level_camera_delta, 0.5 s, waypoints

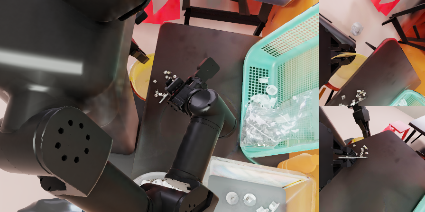R 41 974 383, -19 89 41, 70 42 -58, 3. L -55 1050 543, 52 85 -7, 43 -33 -84, 7. Camera 990, 0 95 32, 100 0 0

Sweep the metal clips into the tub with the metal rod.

R469499526500500500497 L500500500500500500493
